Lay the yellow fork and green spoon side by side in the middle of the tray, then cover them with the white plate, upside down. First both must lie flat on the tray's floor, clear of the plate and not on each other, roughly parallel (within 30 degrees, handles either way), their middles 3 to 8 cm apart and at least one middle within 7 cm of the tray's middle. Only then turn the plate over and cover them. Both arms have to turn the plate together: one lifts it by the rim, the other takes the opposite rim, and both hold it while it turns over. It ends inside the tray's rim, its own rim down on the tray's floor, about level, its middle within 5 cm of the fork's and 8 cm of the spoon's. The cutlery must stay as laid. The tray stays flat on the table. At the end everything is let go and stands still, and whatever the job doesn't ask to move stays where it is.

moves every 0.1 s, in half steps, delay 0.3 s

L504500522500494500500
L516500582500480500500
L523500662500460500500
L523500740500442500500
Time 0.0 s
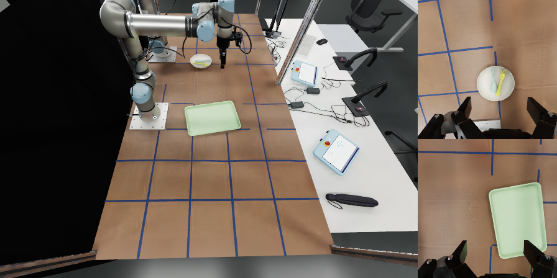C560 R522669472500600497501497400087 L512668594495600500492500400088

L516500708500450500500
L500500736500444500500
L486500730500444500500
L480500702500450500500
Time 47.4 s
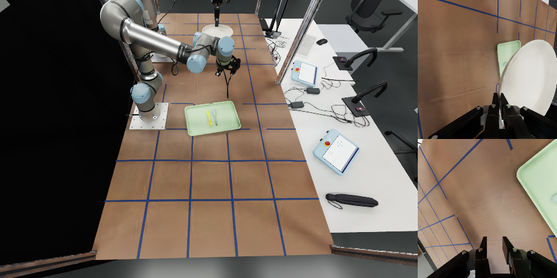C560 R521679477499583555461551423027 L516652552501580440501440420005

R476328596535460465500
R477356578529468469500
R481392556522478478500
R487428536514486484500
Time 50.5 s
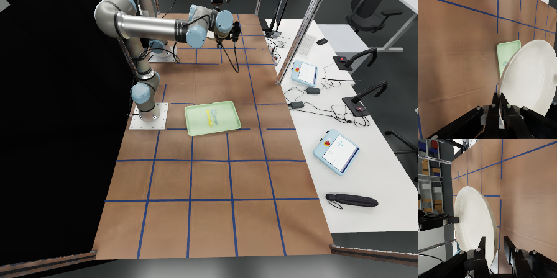C560 R517648506497566575501575434032 L516652552501580440501440420005

R500512510
R500512510
R500510508
R500510508
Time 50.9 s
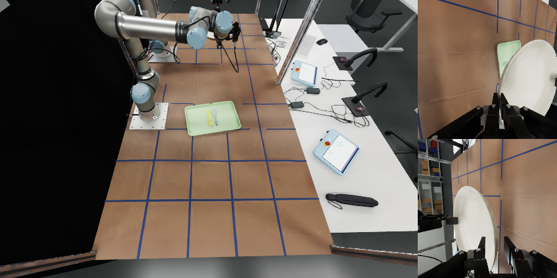C560 R517649508497566575501575434032 L516652552501580440501440420005

R498510508
R498510508
R498510508
R500508506
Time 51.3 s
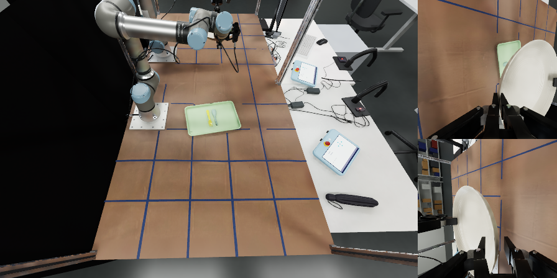C560 R517650508497566575501575434032 L516652552501580440501440420005

R500508506
R500508506
R500508506
R500508506
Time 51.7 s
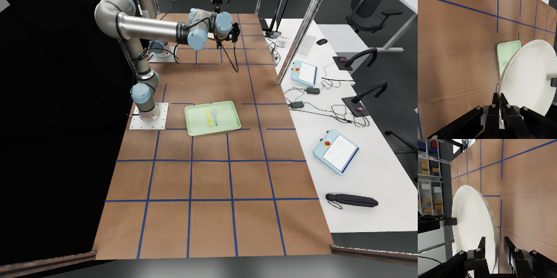C560 R517651509497566575501575434032 L516652552501580440501440420005

R500508506
R500508506
R500508504500500500468
R500506504500500500468
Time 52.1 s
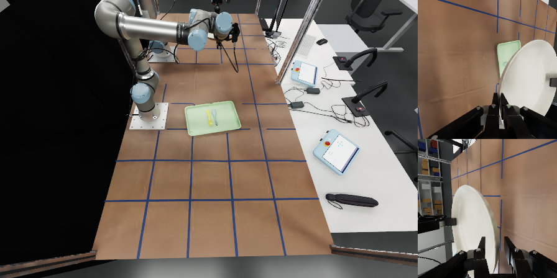C560 R517651510497566575501575434032 L516652552501580440501440420005

R500506502500500500468
R500504502
R500504500500500500476
R500502500500500500489
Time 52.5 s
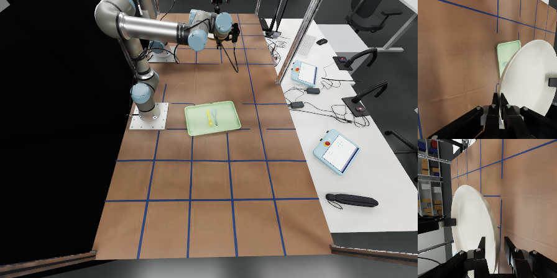C560 R517652510498566575501575434027 L516652552501580440501440420005

R500502500500500500489
R500502500500500500489
hold
hold
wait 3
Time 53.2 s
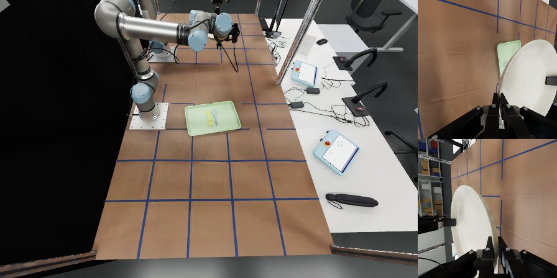C560 R517652510498566575501575434011 L516652552501580440502440420005

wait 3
R498500500500500512490 L500500500500500510496
R498500500498500522490 L498500500500500520496
R496500500499500538490 L498498500499500538496
R496498500497498550490 L496498500499500550496
R494498500497498560490 L496498500499502560496
R494498500497498566490 L496498500497502566496
R494498500497500568490 L496498500497500568496
R494496500497500570490 L496498500497500570496
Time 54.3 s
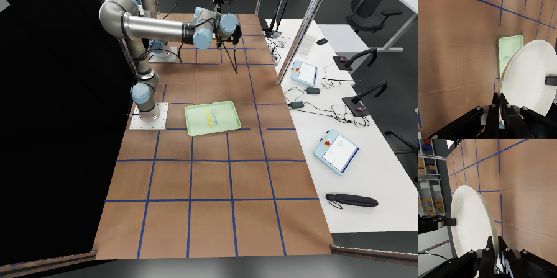C560 R517652511489565575491575434011 L515652552490579439510440420005

R494496500497500570490 L496496500497500570496
R494496500497500572490 L496496500499500570496
R494496500499500572490 L496496498499500570496
R494496500499500572490 L496496498499500570496
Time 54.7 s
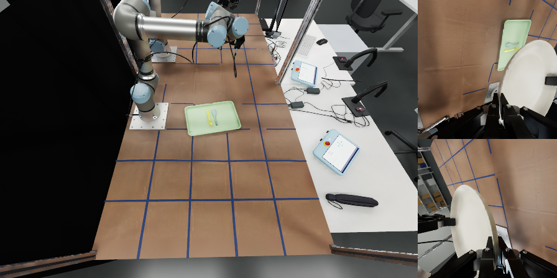C560 R516652511471560574471568433011 L515652552469573439526444421005

R496496500499500570490 L496496498499500570496
R496494500497500570490 L498496500497500570496
R496494500497498570490 L498496500497500570496
R496494500497498570490 L498496500497500570496
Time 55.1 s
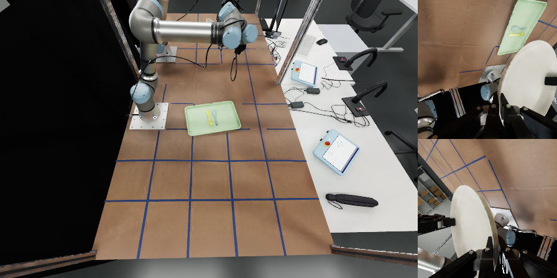C560 R516652510455549574452557433011 L515652552449560438541454421005

R496494500497498570490 L498496500497500572496
R498492500497498572490 L498494500497500572496
R498492500499500572490 L500494500497500572496
R498492500499500572490 L500494500499500570496
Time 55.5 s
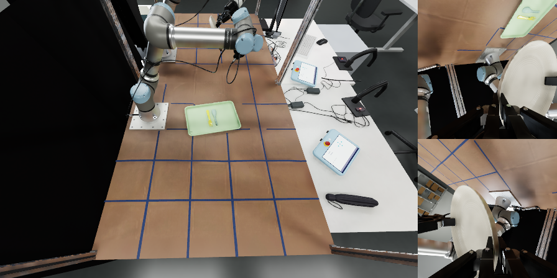C560 R515651510442535574438540433011 L514651552434542438553467422005

R498492500499500570490 L500494500499500570496
R500492500497500570490 L502496500499500570496
R500492500497500570490 L502496500497500570496
R500492500497498570490 L502496500497500572496
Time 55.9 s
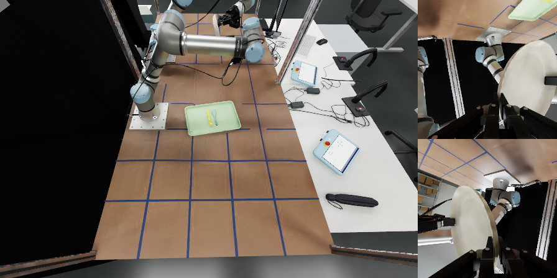C560 R515651510434517574429519432011 L514651552425520437560483422005

R500492500497498570490 L502496500497500572496
R500492500499498570490 L504496500497500572496
R500494500499500572490 L504496500497500572496
R502494500499500572490 L504496500497500572496
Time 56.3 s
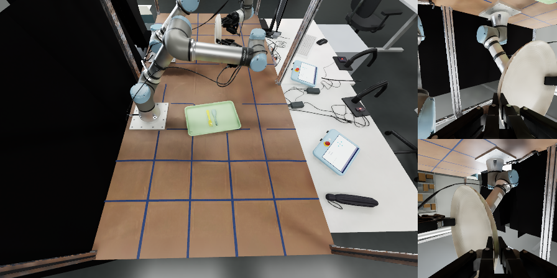C560 R515650510432498574426497432011 L514650552422497437563500422005

R502494500497500572490 L504498500497500572496
R504494500497500572490 L504498500499500572496
R504494500497500572490 L504498500499500572496
R504494500497500572490 L506498500499500572496
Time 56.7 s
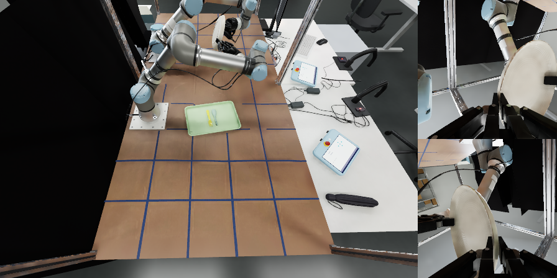C560 R515650510436478573431475432011 L514650552426474438560518422005

R506494500499500570490 L506498500497500570496
R506494500499500570490 L506498500497500570496
R506496500499500570490 L506498500497500570496
R506496500497500572490 L506498500497500572496
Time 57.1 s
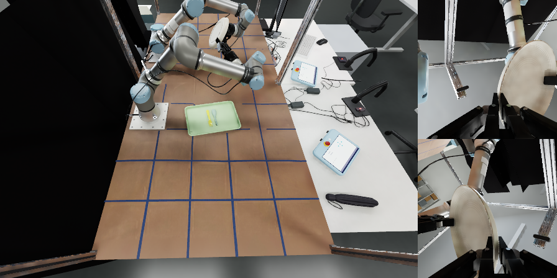C560 R515649510445461574441455433011 L514649552437453438552534422005

R506496500497500572490 L506500500497500572496
R506496500497500572490 L506500500499500572496
R506496500497500572490 L506498500499500572496
R506494500497500570490 L506496500499500570496
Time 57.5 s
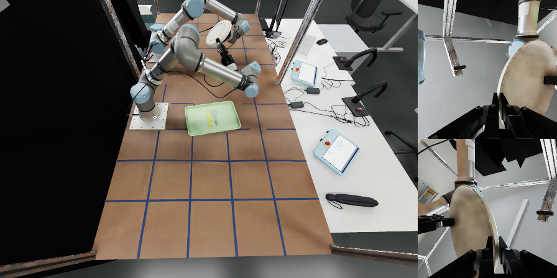C560 R516649510458447574457440433011 L514649552454436439540547421005

R506494500497500570490 L504496500497500570496
R506494500499500570490 L504498500497500570496
R504496500499500562490 L504498500497500564496
R504496500499500556490 L504498500499500556496
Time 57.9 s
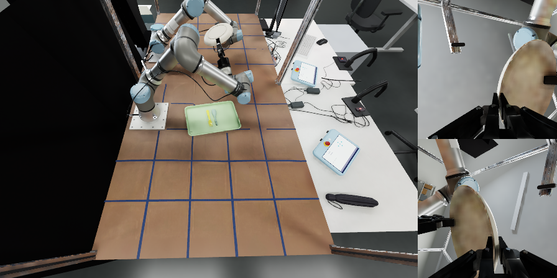C560 R516649510476438575477429434011 L515649552475425439524556421005

R504496500499500538490 L502500500499500540530
R502496500498500524490 L502500500500500526530
R502496500500500514490 L502500500500500514530
R502496500500500506490 L502500498500500508530
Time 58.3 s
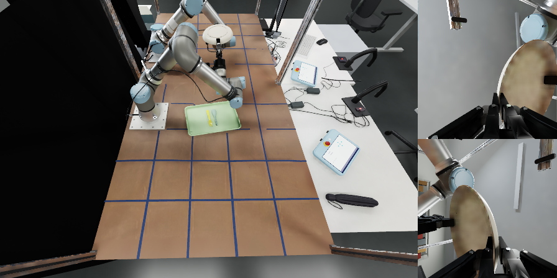C560 R517649510493434575496425434011 L515649552496420440509560420005

R502496500 L500496500500500504523
L500496502498500502507
L500496502
hold
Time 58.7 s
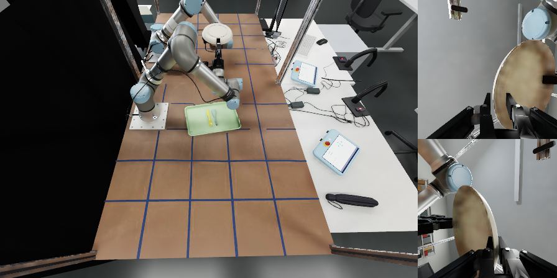C560 R517649511498434575502425434010 L516649552502420439504561421031

hold
hold
hold
hold
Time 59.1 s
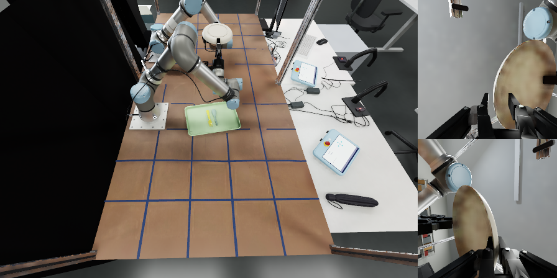C560 R517648511499434575503425434010 L516649552503420440503560420035

hold
R500496490 L500508504502500500540
R500492484 L500516510502500500540
R500490476 L498522514502500500540
R499488472 L500526518500500500540
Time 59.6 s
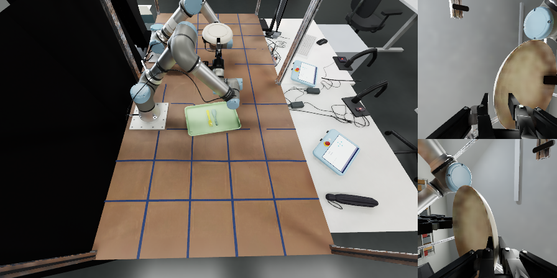C560 R517648511499434575503425434010 L516648552503420440503560420034

R499488472 L500528518500500500540
R500488474 L500528518500500500529
R502490476 L500526518500500500514
R502490478 L500524516500500502514
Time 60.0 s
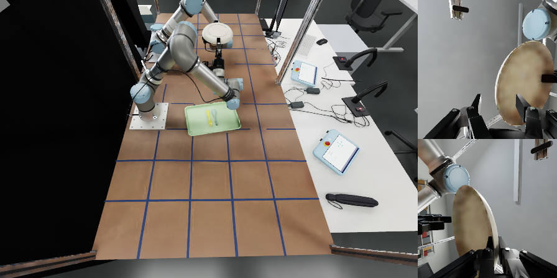C560 R517647508498434575502425434010 L516650553502420440504560420066

R502492480 L500522514500500502509
R500492482 L500518512
R500494484 L500518512
R500494484 L500516510
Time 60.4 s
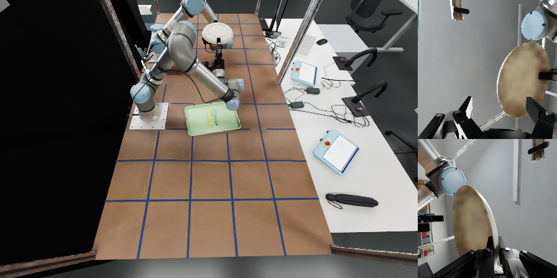C560 R517645505498434575502425434010 L516653555502420440504560420087

R500496486 L500514510
R500496486 L500514508
R500496488 L500512508
R500496490 L500512508
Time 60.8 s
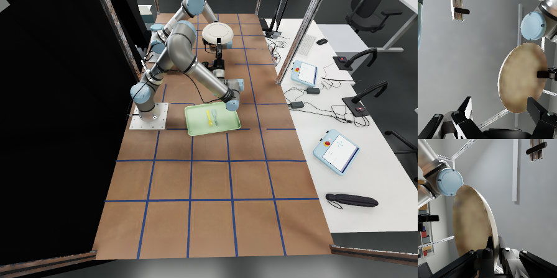C560 R517644504498434575502425434010 L515655556502420440504560420088

R500496490 L500512508
R500498492 L500512508
R500498492 L500510506
R500498492 L500510506
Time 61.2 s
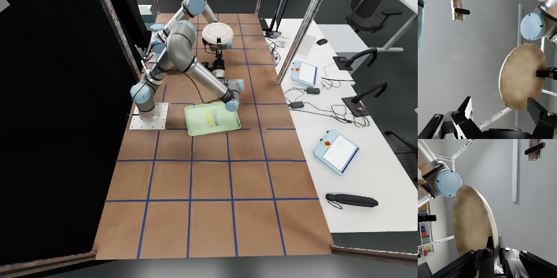C560 R517644502498434575502425434010 L515656557502420440504560420088

R500498492 L500510506
R500498490 L500510506
R500498490 L500510506
R502498490 L500510506
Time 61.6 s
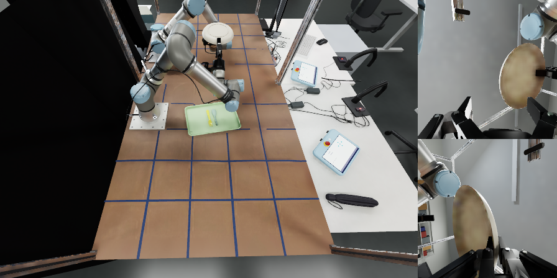C560 R517643501498434575502425434010 L515657558502420440504560420088

R502498492 L500510506
R500498494 L500510506
R500498496 L500508504
L500506504
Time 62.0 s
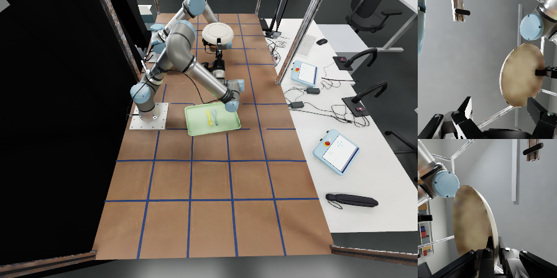C560 R517643500498434575502425434010 L515657558502420440504560420088

L500504502
L502504502
hold
hold
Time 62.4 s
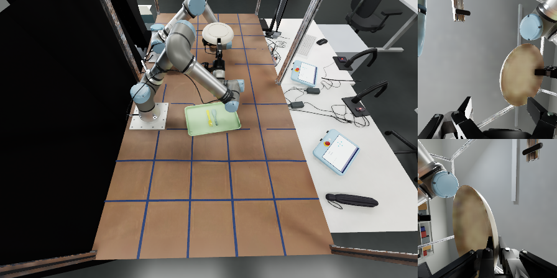C560 R517643500498434575502425434010 L515658559503420440504560420088

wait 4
R500500496
R498500488504492496490
R494502474510482492490
R485506454516470486490
R479520434520456482490
R468536415520440476490
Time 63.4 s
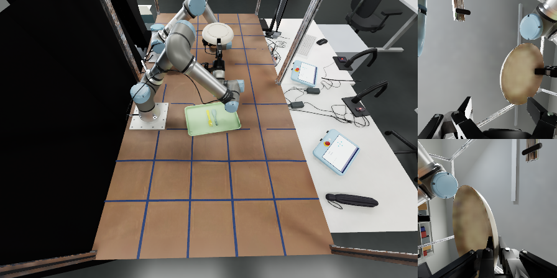C560 R517643499498434575503425434010 L516658559503420440503560420088

R460560395517426468490
R454588377511412462490
R451622359501402456490
R455658343489392450490
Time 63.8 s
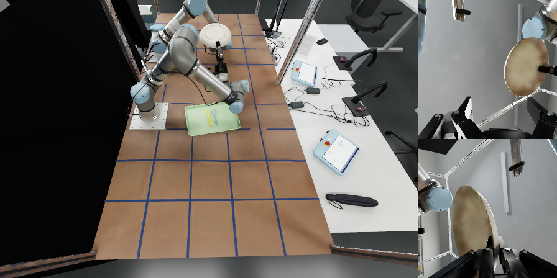C560 R515644492481429568509430429010 L516658559503420440503560420088

R465690331477388444490
R477658366477414454490
R493676362467416453490
R509690356459418449490
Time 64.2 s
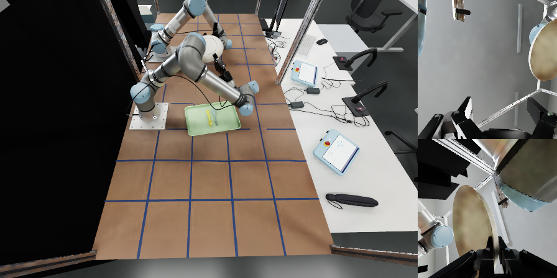C560 R509656476445434551524429434010 L516658559503420440503560420088

R527708343449416443490
R528666375457434455490
R540668375451438453490
R550660381451444453490
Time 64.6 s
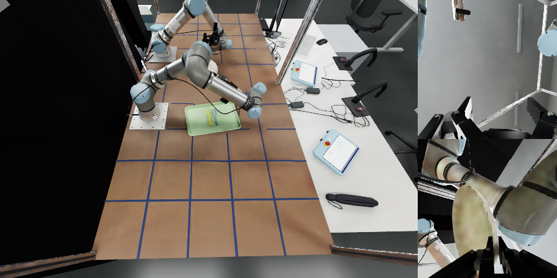C560 R506677459417454531529416454010 L516658559503420440503560420088

R558654385449448453490
R558636395453456457490
R548604419463468467490
R535568447476480478490
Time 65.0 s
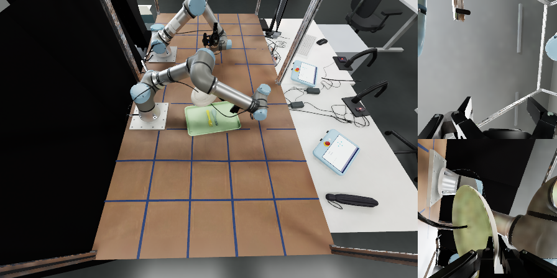C560 R511698443404477513520404479010 L516658559503420440503560420088

R521540470486488488490
R512522484492494494490
R506512492
R502508496
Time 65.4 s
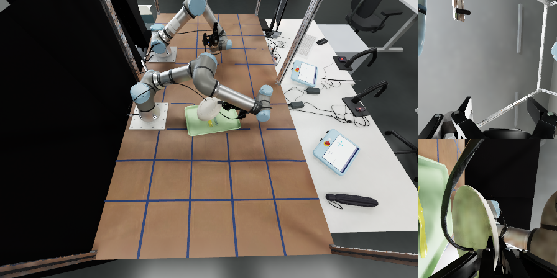C560 R516711433400493500507400497010 L516658559503420440503560420088

R502506498
hold
hold
hold
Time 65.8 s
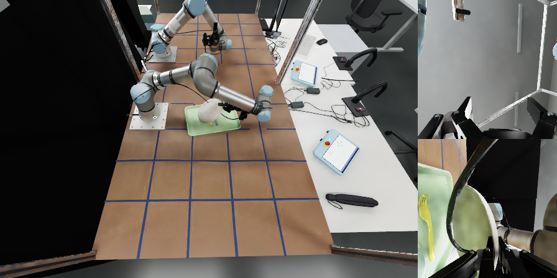C560 R517713431400495499505400500010 L516658559503420440503560420088

hold
hold
hold
R500510502
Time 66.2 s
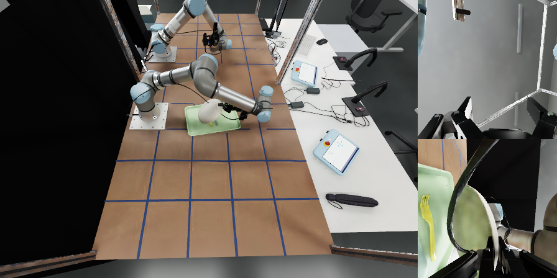C560 R517714431400495498505400500010 L516658559503420440503560420088

R502522502
R502534502
R504540502
R502538502
R502534500
R500528500
R500522502
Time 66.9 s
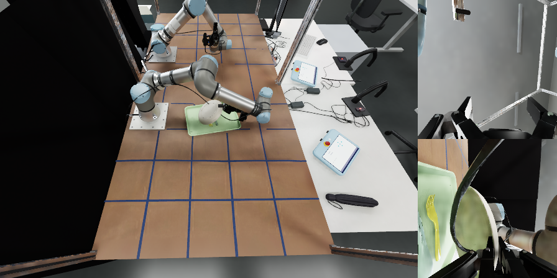C560 R518717431400494498506400500010 L516658559503420440503560420088

R504518502500500492514
R508516502500500484512
R510520502500500476517
R512520502499500470517
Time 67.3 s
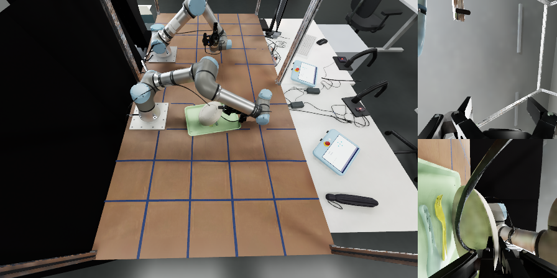C560 R518721431400495498505400500010 L516658559503420440503560420088

R510522502501500466520
R510522502501500466509
R510524502501500466513
R508524502501500466510
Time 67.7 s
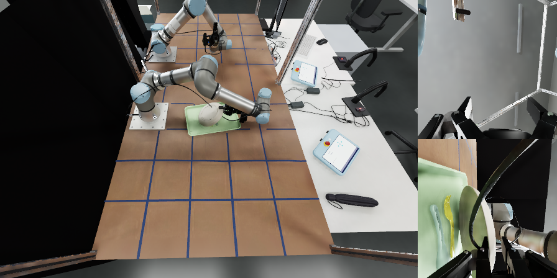C560 R519723431400503499497400500024 L516658559503420440503560420088

R508524502499500466513
R508524502499500464510
R508526502499500464512
R508526502501500464510
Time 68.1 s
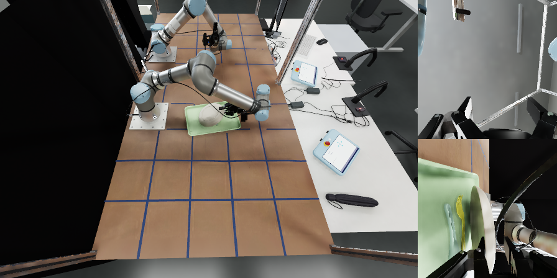C560 R520726431401517499483401500033 L516658559503420440503560420088

R506528502501500466513
R504528500501500466510
R504528500501500466513
R502530500499502466511
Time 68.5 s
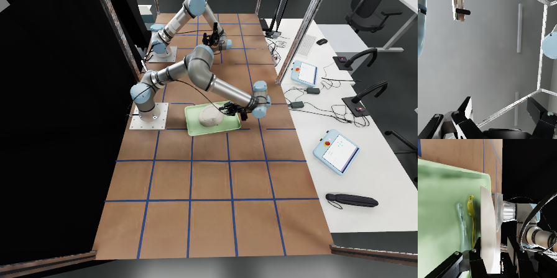C560 R521730431405531499469405500043 L516658559503420440503560420088

R502530500499502466513
R502532502499500466510
R500534502501500464513
R500534502501500464510
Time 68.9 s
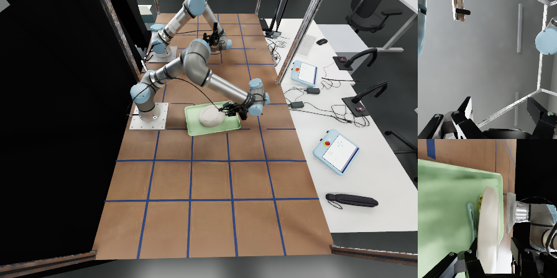C560 R521734431410544499456410499054 L516658559503420440503560420088

R498536500501500464512
R498536500501500466510
R508528500500500474508
R520518500500500482505
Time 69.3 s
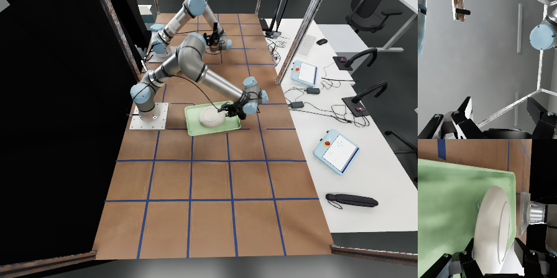C560 R521738431417556499444417499064 L516658559503420440503560420088

R528510501500500490500
R534504501
R536500501
R536500503
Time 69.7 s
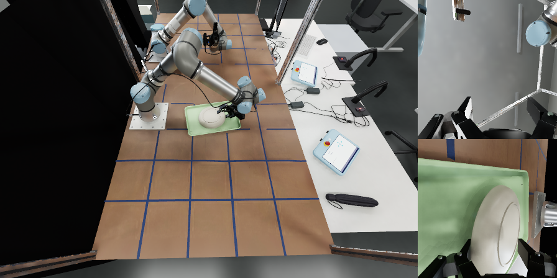C560 R522742431424565499435424499072 L516658559503420440503560420088

R534498503
R536496503
R536490503
R536482503
